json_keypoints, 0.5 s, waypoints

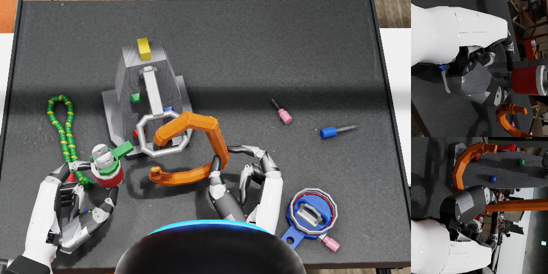R 307 -32 147, 74 61 27, 58 -79 19, 14, tips 5 86 180, -5 118 177, -14 82 116, -32 84 115, -51 89 116. L 277 122 125, 55 -83 6, -83 -55 4, 28, tips -3 -79 182, -12 -124 179, -21 -81 116, -38 -83 114, -56 -87 113. Camera 2 17 861, 42 -3 -91, -1 -100 3
{"right": {"points": [218.0, -105.9, 113.8, 297.1, -19.0, 143.4, 316.8, -45.8, 150.0], "thumb": [5.1, 86.2, 180.2], "index": [-5.3, 117.8, 177.3], "middle": [-14.5, 81.6, 116.0], "ring": [-32.0, 83.7, 115.0], "little": [-50.6, 88.6, 116.1]}, "left": {"points": [210.8, 221.5, 117.6, 256.6, 108.3, 126.0, 297.1, 134.9, 124.0], "thumb": [-2.8, -79.3, 182.1], "index": [-12.1, -124.1, 179.5], "middle": [-20.9, -81.1, 115.9], "ring": [-37.7, -82.6, 113.7], "little": [-55.7, -87.2, 112.7]}}

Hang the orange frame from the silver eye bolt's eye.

{"right": {"points": [215.5, -104.0, 103.4, 298.5, -22.5, 134.3, 310.2, -38.3, 138.0], "thumb": [5.1, 85.6, 180.5], "index": [-5.3, 118.3, 177.6], "middle": [-14.4, 81.7, 115.7]}, "left": {"points": [210.9, 221.5, 117.6, 268.6, 116.1, 125.3, 285.3, 127.1, 124.5], "thumb": [-2.9, -79.1, 182.2], "index": [-12.2, -123.4, 179.3]}}
